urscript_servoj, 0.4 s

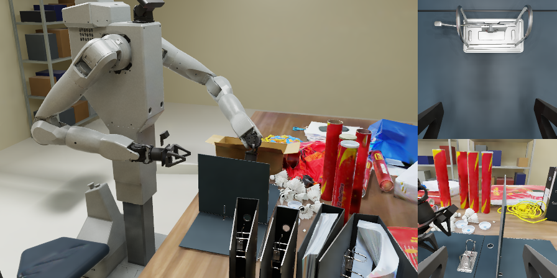R joints 43 -12 3 125 -6 11 -2, 375 -207 263, 99 13 2, 13 -99 1, 71. L joints 56 25 -88 -68 21 27 45, 599 -30 78, -2 -43 -90, -100 1 2, 89. Torso joints -190. Base. Camera 983 -1588 889, -32 88 -34, 94 34 0
servoj([0.7560, -0.2156, 0.0516, 2.1765, -0.1087, 0.1881, -0.0387]) # right
rq_move(53) # right
servoj([0.9728, 0.4330, -1.5313, -1.1802, 0.3663, 0.4692, 0.7922]) # left
rq_move(2) # left
set_torso([-0.190])
set_base([0.000, 0.000, 0.0000])

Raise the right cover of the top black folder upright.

servoj([0.7560, -0.2156, 0.0516, 2.1765, -0.1097, 0.1889, -0.0405]) # right
rq_move(52) # right
servoj([0.9817, 0.4353, -1.5266, -1.1833, 0.3684, 0.4698, 0.7922]) # left
rq_move(0) # left
set_base([0.000, 0.000, -0.0004])
